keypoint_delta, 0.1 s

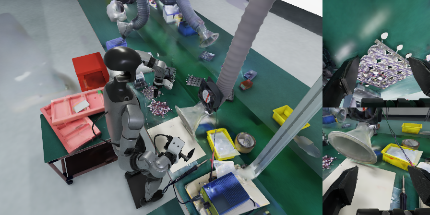R 101 729 439, 63 25 73, 75 3 -66, 80. L -30 879 923, -11 99 3, -25 0 -97, 79. Camera 892, 0 74 67, 100 0 0

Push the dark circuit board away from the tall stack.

R500500500 L491503494496498490497502499
